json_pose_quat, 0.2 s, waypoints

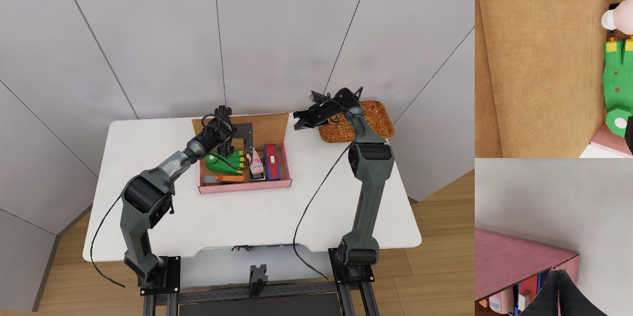R 482 -212 138, 13 57 -81, 13 -82 -55, 0. L 419 56 222, 56 -6 -82, -82 -1 -57, 99. Camera -147 23 1051, 48 0 -88, -4 -100 -2
{"right": {"position": [0.482, -0.212, 0.138], "rotation": [0.294, -0.951, -0.042, -0.083], "gripper": 0.000}, "left": {"position": [0.419, 0.056, 0.222], "rotation": [0.186, -0.673, 0.677, -0.232], "gripper": 0.099}}

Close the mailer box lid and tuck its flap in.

{"right": {"position": [0.482, -0.212, 0.137], "rotation": [0.294, -0.951, -0.044, -0.083]}, "left": {"position": [0.389, 0.051, 0.218], "rotation": [0.186, -0.675, 0.673, -0.239]}}
